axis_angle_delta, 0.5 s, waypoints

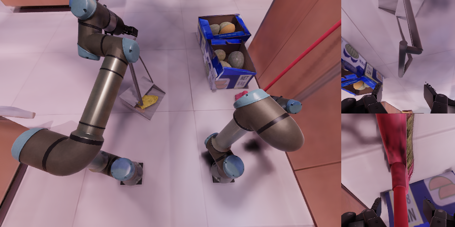R 488 -614 175, 71 7 -70, 15 96 24, 68. L 606 237 615, 67 -23 -71, 33 95 0, 68. Camera -123 37 1065, 48 0 -87, -2 -100 -1

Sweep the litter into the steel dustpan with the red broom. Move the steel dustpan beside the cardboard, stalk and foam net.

right position: -2.0 -0.2 2.6; rotation: -0.67 -0.74 -0.05 0.1; gripper: 6.8
left position: 0.0 0.0 0.0; gripper: 6.8
